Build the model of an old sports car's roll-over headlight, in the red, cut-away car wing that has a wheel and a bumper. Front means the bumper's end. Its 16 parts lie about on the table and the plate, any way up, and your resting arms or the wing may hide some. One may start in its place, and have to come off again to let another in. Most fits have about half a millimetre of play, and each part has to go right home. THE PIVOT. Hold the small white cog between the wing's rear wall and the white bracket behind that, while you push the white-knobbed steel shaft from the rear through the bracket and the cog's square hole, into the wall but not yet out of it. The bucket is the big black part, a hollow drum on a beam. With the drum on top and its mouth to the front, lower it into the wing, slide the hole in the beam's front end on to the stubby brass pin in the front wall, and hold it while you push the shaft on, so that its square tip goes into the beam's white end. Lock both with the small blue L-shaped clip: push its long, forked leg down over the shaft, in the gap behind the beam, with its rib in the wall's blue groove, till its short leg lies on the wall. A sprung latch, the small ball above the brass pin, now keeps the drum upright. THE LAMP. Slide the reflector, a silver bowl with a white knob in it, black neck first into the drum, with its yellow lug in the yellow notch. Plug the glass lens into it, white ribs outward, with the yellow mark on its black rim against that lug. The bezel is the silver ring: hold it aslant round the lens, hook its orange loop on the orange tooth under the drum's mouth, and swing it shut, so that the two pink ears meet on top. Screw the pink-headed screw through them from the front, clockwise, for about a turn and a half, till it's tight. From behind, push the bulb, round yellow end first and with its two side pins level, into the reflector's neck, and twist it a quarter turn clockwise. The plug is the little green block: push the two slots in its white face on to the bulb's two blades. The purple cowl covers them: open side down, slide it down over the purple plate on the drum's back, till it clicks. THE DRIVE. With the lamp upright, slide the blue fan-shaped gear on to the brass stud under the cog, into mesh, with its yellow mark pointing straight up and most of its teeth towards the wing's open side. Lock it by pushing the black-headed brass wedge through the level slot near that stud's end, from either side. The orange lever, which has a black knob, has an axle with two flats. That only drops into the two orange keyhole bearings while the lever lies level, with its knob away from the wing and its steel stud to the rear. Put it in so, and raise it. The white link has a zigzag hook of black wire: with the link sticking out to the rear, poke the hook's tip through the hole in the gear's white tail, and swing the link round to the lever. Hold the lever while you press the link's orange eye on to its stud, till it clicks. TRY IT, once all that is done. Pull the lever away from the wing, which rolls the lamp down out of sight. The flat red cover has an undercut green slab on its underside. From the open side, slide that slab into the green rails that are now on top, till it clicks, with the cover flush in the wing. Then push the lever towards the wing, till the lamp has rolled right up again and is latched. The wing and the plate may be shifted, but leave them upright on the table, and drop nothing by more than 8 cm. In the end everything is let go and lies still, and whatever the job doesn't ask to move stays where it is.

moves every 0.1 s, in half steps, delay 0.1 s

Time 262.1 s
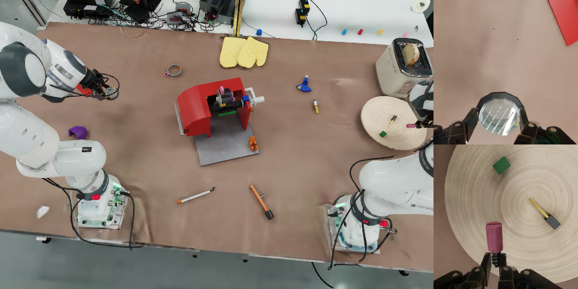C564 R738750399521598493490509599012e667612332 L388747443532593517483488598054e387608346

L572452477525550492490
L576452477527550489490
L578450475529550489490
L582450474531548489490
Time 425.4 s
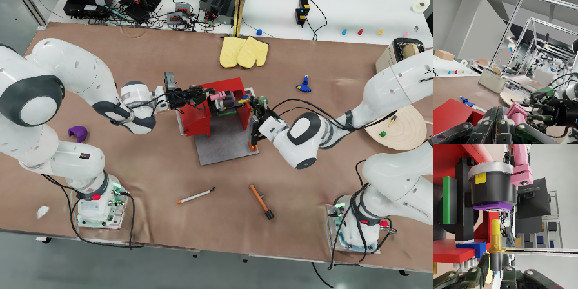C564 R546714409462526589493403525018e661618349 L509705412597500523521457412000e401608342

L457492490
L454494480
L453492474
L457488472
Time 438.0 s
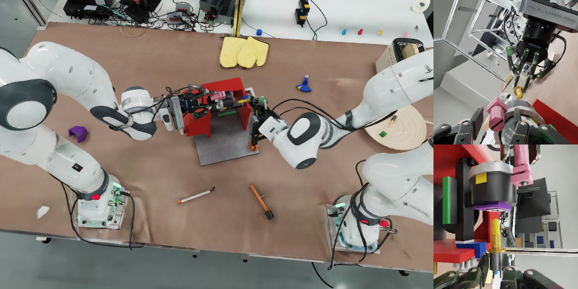C564 R546714409462526589493403525018e661618349 L511706405597499523514582444040e398608340

L494496503
L496496500
L496496500
L496496500
L496496500
L496496500
L496496500
L496496498
L496496498
L498496498
L498496498
L498496498
L498496498
L498496498
L498496498
L498496498
L498496498500502498460
L498496496500502498460
L498496502496500498462
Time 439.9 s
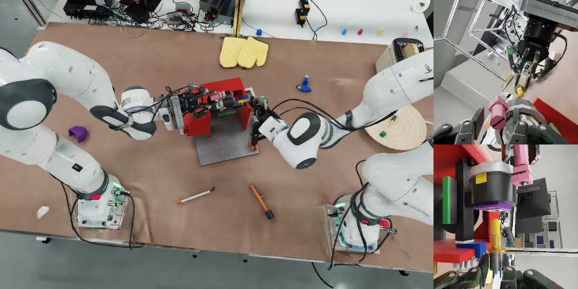C564 R546714409462526589493403525018e661618349 L510706406597499524514582444030e398608341

L499498506492500499477
L497498510488500497483
L496498516482500496483
L496498520477500494483
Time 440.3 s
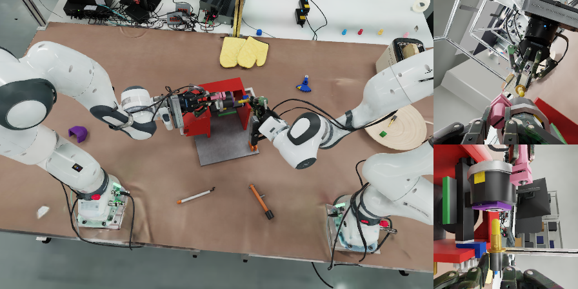C564 R546714409462526589493403525018e661618349 L510705406597499524515580442017e398608341

L496498520475502494490
L496500520475502494490
L496500520475504494490
L498500518478504496490
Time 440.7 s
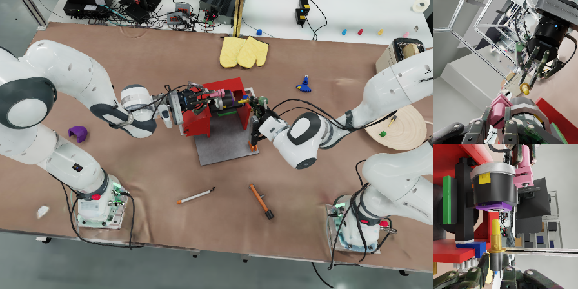C564 R546714409462526589493403525018e661618349 L509705409597499526518574435017e398608341

L497502516482506496490
L499502510486506497490
L501502506490506497490
L500502502496506498490
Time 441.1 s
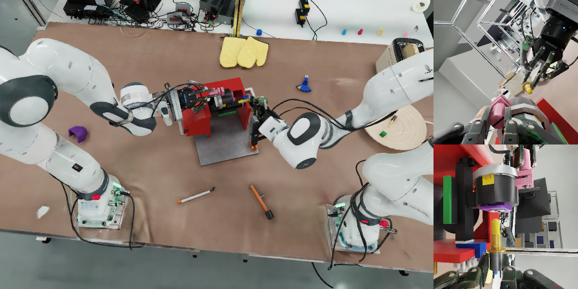C564 R546714409462526589493403525018e661618349 L509705411597499526519569431017e398608342

L502502498
L504498500502506500490
L504494500504506500490
L504494500518506504490
L504494500533506507490
L504494502543504510490
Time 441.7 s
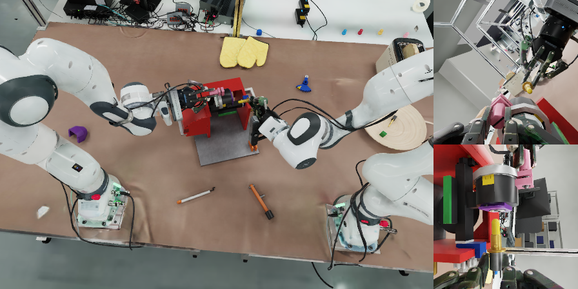C564 R546714409462526589493403525018e661618349 L509705411597499526518574435017e398608342

L504496500547504512490
L504496500549504511490
L504496500549504511490
L504496500549504511490
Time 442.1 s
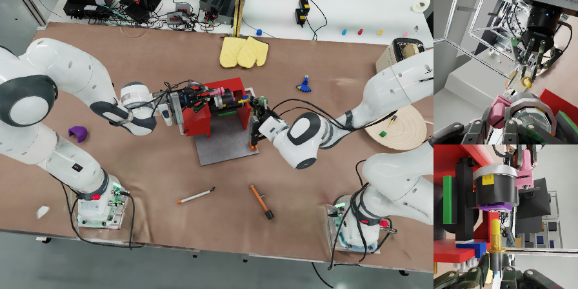C564 R546714409462526589493403525018e661618349 L509705411597499526513587453017e398608342

L502498500549504511490
L502498498549504511490
L502498498549504513490
L502498498547504514490
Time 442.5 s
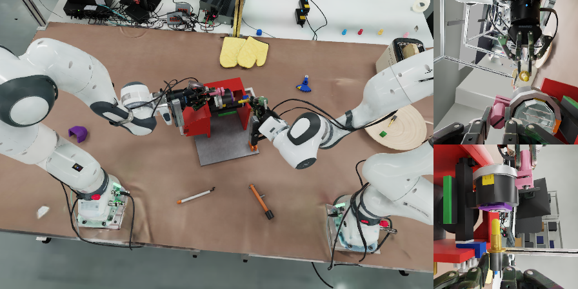C564 R546714409462526589493403525018e661618349 L509704411597499525508597476017e398608342

L502498498547504514490
L502500498549504513490
L502500498549504513490
L502500498549504513490
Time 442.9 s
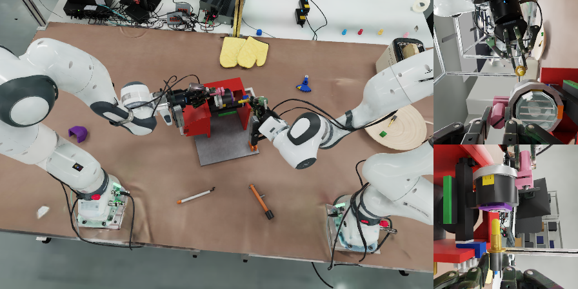C564 R546714409462526589493403525018e661618349 L509704411597498525502600501017e398608342

L502500496549504513490
L502502496535504511490
L502502496519504506490
L502502496509504505490
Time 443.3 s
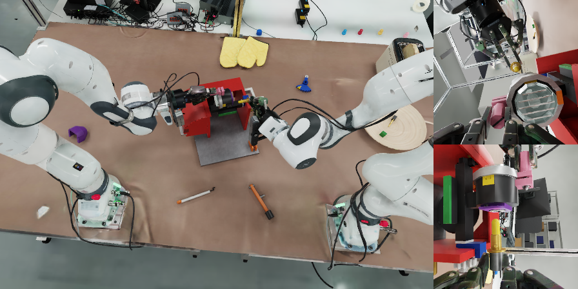C564 R546714409462526589493403525018e661618349 L509704412597498525496597523017e399608342

L502502496504504504490
L502502496
L502502496
L500502496
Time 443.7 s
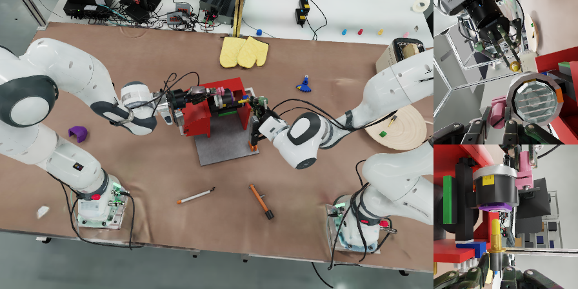C564 R546714409462526589493403525018e661618349 L509704412597498525496597525017e399608342

L502502496
L502502496
L501502494
L501502494
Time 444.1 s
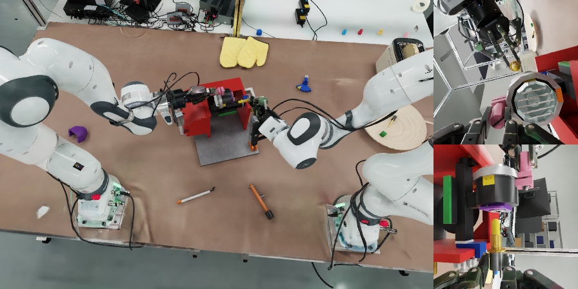C564 R546714409462526589493403525018e661618349 L509704412597498525495597525017e399608342

L501502494
L501502494
L502500498514502505490
L502498500531500507490
L502498502541500508490
L502498500547500510490
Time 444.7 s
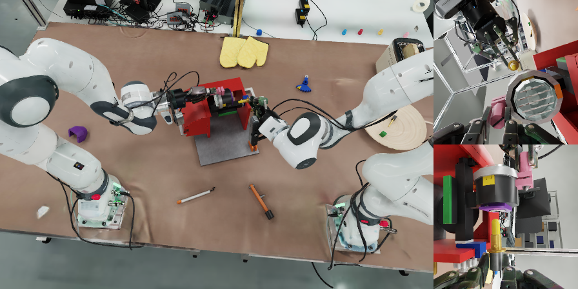C564 R546714409462526589493403525018e661618349 L509704412597498525493594534017e399608342

L504498500547500510490
L504498500549500509490
L504500500549500509490
L506500499549500509490
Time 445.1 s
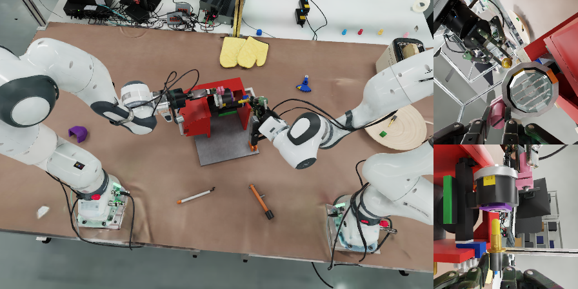C564 R546714409462526589493403525018e661618349 L509703412597498525488582556017e399608342

L506500499549500509490
L504500500549500509490
L504500500549502509490
L504500498549502509490
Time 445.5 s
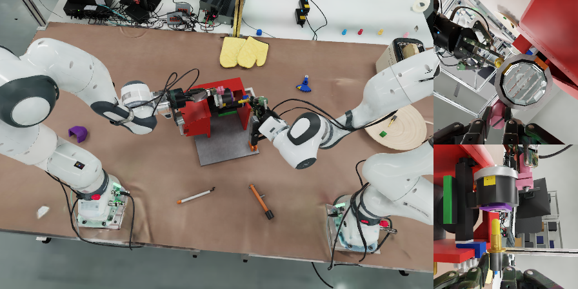C564 R546714409462526589493403525018e661618349 L509703412597498524483564575017e399608342

L504500498549502509490
L504500498549502509490
L504500498549502509490
L504500498549502509490
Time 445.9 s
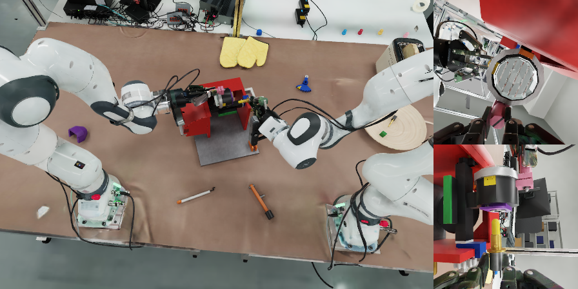C564 R546714409462526589493403525018e661618349 L510703412597498523479538590017e399608342

L504502498549502509490
L504502498549502509490
L504502498549502509490
L504502498549502509490
